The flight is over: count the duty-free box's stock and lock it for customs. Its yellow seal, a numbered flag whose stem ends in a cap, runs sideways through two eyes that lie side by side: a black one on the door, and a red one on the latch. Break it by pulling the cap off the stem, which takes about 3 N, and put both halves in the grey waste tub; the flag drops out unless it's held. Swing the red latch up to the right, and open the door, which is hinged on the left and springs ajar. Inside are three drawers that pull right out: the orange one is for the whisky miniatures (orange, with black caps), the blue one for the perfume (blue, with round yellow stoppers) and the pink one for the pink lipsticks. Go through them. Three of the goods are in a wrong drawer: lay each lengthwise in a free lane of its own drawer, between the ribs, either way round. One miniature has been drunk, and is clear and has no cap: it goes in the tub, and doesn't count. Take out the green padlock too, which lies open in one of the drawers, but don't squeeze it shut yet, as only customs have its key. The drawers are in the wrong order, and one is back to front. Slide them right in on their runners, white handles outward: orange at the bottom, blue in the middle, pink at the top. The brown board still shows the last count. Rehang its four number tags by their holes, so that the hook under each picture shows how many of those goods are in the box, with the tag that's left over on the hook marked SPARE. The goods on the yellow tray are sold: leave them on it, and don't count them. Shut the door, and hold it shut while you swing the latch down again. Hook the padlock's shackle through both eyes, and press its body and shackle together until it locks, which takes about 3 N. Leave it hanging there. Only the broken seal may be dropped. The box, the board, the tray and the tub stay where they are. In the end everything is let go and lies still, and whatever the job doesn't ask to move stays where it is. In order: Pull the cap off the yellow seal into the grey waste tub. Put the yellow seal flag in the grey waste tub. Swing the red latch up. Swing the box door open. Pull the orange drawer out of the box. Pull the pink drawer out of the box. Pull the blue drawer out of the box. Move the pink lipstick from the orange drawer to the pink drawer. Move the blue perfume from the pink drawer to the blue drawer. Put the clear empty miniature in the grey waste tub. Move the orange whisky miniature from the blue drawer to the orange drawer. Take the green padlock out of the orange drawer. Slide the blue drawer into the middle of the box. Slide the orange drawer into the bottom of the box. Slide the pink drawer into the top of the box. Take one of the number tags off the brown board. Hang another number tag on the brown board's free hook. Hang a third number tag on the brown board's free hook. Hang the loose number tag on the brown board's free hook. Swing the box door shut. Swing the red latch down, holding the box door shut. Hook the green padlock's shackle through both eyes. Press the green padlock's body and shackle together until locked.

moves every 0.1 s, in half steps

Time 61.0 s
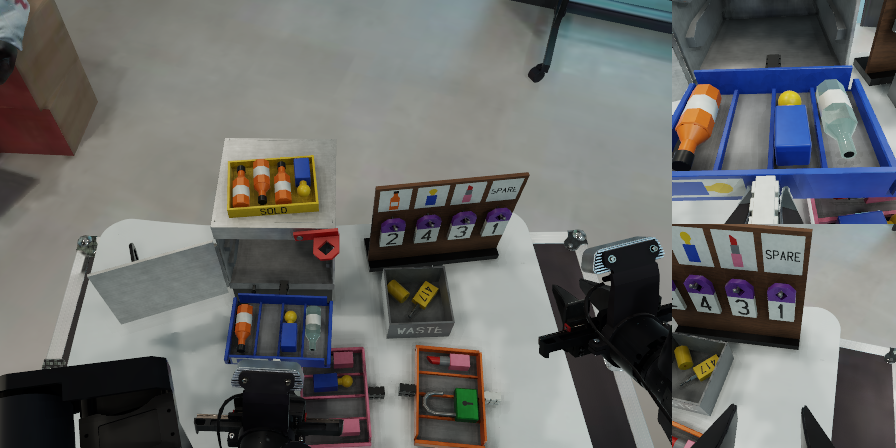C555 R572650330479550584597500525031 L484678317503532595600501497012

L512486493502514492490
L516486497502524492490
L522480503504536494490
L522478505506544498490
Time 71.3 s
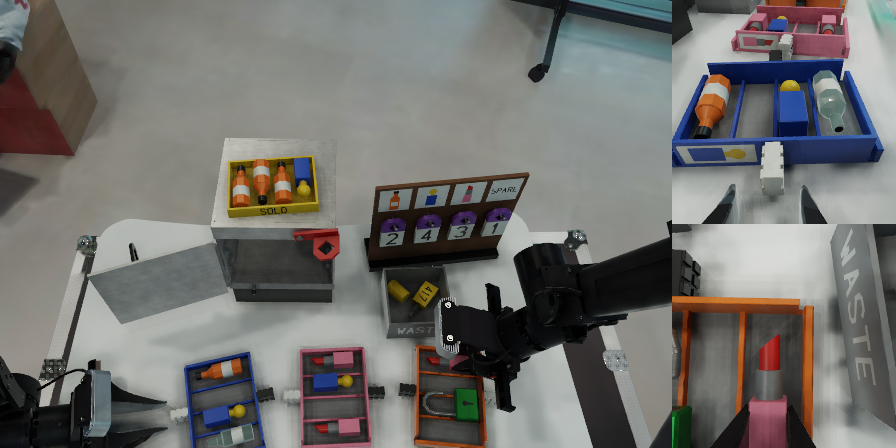C555 R546696325450586504509500600017 L446693305593531521523499403030

R504502500500500498484
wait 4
R502484494498500498490
R503468490496500498490
R498454494
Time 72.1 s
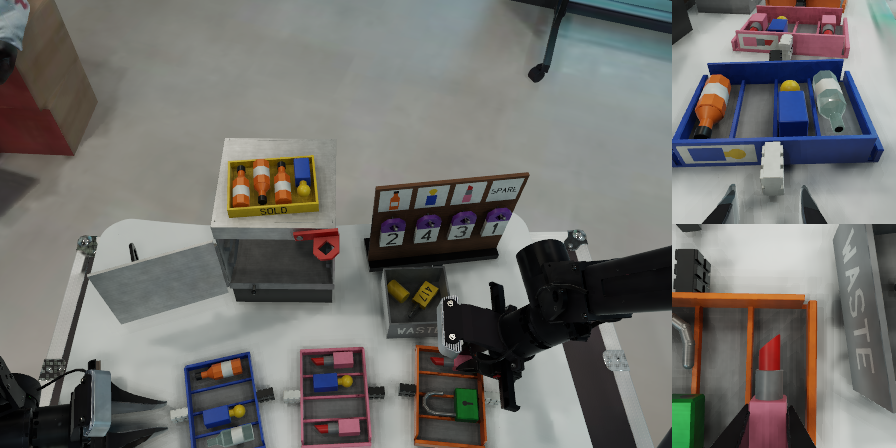C555 R547694324452587503509501600017 L446693305593531521523499403030

R494452500500502502490
R474464499504500502490
R452474497506500502490
R419484484504498504490
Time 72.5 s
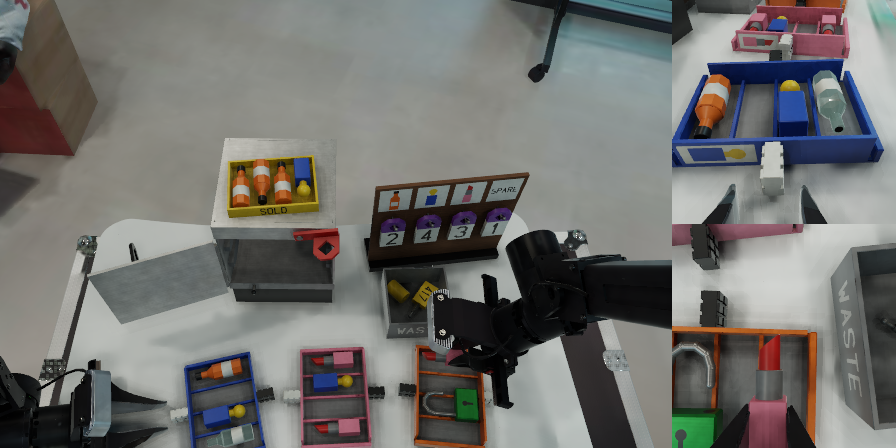C555 R541687323452588505507499600017 L446693305593531521523499403030

R397486474504498504490
R386486466502492506490
R384484466500488506490
R388494466500490506490
